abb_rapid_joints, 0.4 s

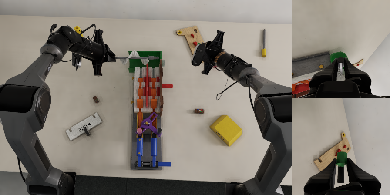R joints 8 118 -69 -51 -16 -20, 525 -179 88, 75 29 -59, 65 -24 72, 22. L joints -5 117 -85 -38 52 -70, 449 172 111, 25 -49 -83, 97 5 26, 13. Camera -3 12 840, 38 3 -93, 5 -100 -1
T_ROB_R: MoveAbsJ [7.8,118.0,-69.3,-51.4,-15.6,-19.5], vmax, fine, tool0;
T_ROB_R: g_MoveTo 21.7;
T_ROB_L: MoveAbsJ [-5.3,116.8,-85.3,-38.4,52.4,-69.6], vmax, fine, tool0;
T_ROB_L: g_MoveTo 12.6;

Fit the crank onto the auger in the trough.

T_ROB_R: MoveAbsJ [4.8,121.0,-66.2,-61.6,-34.9,-27.2], vmax, fine, tool0;
T_ROB_R: g_MoveTo 6.5;
T_ROB_L: g_MoveTo 0.0;
